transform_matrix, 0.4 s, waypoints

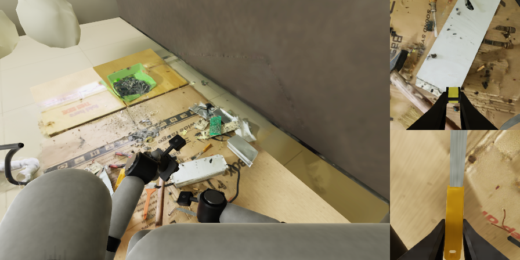R 305 12 48, -3 4 -100, 96 -29 -4, 19. L 453 134 133, 37 -40 -84, -73 -69 1, 14. Base. Camera 63 59 735, 70 0 -72, 0 -100 0
right matrix: 0.287 0.957 -0.030 0.305 0.957 -0.286 0.045 0.012 0.034 -0.041 -0.999 0.048; gripper: 0.019
left matrix: 0.579 -0.727 0.368 0.453 -0.606 -0.686 -0.402 0.134 0.545 0.009 -0.838 0.133; gripper: 0.014
base: 0.000 0.000 0.000

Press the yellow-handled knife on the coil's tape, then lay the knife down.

right matrix: 0.292 0.956 -0.022 0.307 0.956 -0.291 0.044 0.012 0.036 -0.034 -0.999 0.020; gripper: 0.000
left matrix: 0.644 -0.741 0.189 0.463 -0.704 -0.671 -0.232 0.109 0.298 0.017 -0.954 0.113; gripper: 0.010
base: 0.000 0.000 0.001
